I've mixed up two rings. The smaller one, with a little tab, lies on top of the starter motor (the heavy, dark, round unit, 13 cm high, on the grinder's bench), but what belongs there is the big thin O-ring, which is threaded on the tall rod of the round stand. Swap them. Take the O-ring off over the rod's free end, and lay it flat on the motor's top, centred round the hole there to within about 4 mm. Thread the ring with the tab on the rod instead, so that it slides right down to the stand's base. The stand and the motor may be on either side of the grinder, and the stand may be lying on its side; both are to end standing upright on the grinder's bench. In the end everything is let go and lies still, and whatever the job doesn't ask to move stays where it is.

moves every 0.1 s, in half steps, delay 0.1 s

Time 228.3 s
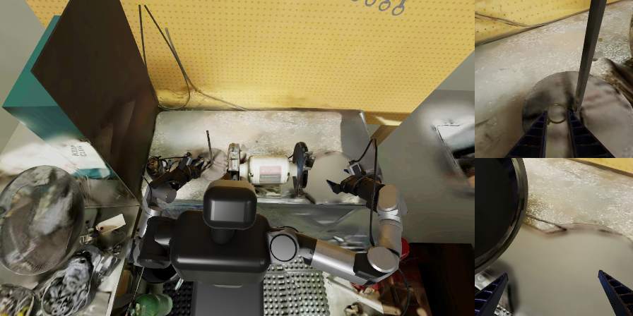C563 R613773369459561568586501551104e608716266 L456796397554536576582499442024e401791285

L500488504
L500488504
L500488504
L500492502
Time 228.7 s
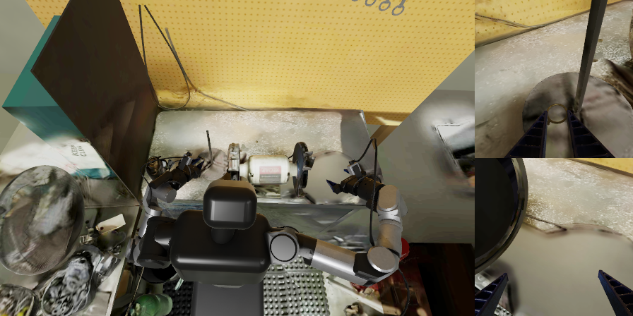C563 R613773369459561568586501551104e608716266 L456795397554535576582499442024e401791285

L500496502
hold
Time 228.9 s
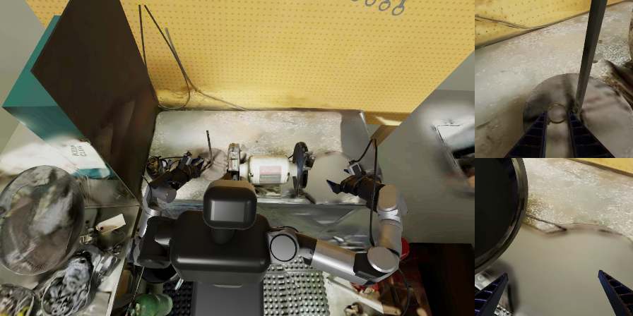C563 R613773369459561568586501551104e608716266 L456794397554535576582500442024e401790285

hold
L500482502498502502500
L502464506494506504500
L507426510491512509500
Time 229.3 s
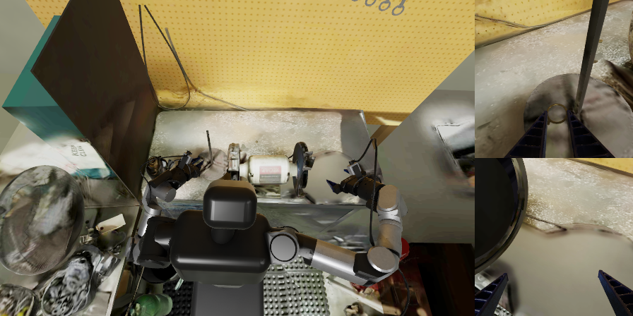C563 R613773369459561568586501551104e608716266 L456793397555537575581499441024e399790288

L507402514487514513500
L507384514493514511500
